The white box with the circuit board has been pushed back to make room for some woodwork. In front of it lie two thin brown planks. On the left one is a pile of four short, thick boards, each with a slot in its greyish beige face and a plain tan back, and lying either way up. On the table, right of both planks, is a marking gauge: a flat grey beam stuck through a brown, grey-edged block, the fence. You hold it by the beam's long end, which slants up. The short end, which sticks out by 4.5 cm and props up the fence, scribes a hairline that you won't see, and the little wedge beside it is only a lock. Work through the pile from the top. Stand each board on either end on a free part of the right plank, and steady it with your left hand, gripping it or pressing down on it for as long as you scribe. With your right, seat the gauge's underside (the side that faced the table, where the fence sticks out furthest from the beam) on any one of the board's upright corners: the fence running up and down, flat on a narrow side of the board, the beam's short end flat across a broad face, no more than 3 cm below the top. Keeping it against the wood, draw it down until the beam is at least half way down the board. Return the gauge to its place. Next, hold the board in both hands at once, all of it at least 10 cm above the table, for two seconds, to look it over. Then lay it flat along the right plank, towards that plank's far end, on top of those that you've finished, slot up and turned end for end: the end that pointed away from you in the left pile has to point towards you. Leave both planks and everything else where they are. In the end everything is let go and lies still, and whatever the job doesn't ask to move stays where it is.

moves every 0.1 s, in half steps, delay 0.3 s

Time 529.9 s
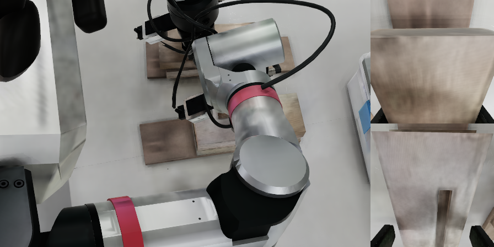C568 R522728344518598503484500599085e512642282 L500736383512599501493500600081e466634426

hold
hold
R498486498 L502484500
R498472498 L502470500
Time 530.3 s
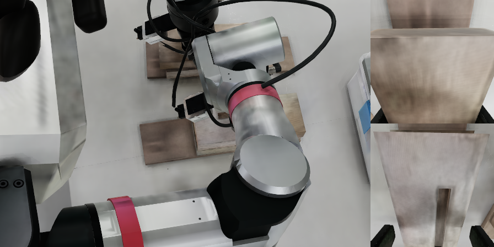C568 R522728344518598503484500599085e512641282 L500736383512599501493500600081e466633426

R499460494500508502500 L503448496496496501490
R495458485502516502500 L503434493493494503490
R490464467504534503500 L501442484483484505490
R483472450503548505500e515468462 L497454475472474507490
R478472435505560507500e516466450 L492460468465464512490
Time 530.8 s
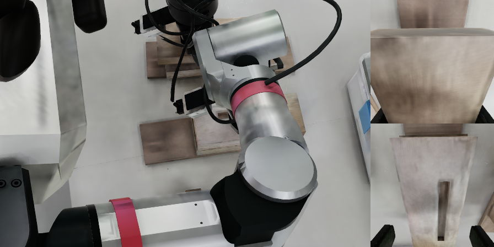C568 R521722342516599502489500599085e514638280 L499729383511599499491502600081e464629428

R476468426505570505500 L489464463458458516490
R473468421505574507500 L487466463456456516490
R471468421505572507500 L488464467456456516490
R473470419505574507500e504464425 L486464465456456518490
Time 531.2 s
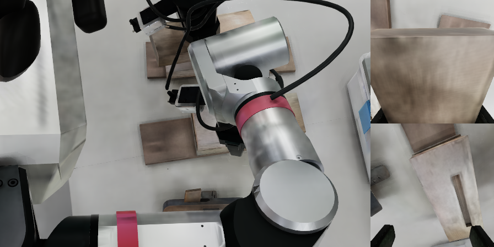C568 R517715331513599499529497596085e517632271 L498720376505598479469522593081e459623431

R471470421507574507500e498458424 L486466465456454518490
R473482417505572507500 L485470464456456516490
R470496413505572507500 L480474466456456518490
R471508419505562507500 L474480464456456518490
